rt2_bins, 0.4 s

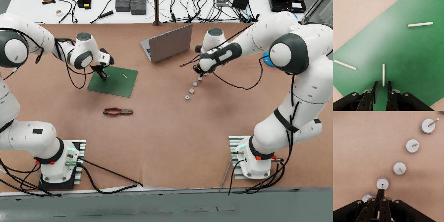R 477 -286 59, -1 0 -100, -1 -100 1, 3. L 489 353 21, 0 0 -100, -77 -64 0, 22. Camera -222 -25 1076, 40 -3 -91, -3 -100 2

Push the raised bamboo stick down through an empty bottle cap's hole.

0 128 128 127 128 128 128 255 128 128 126 128 128 128 195
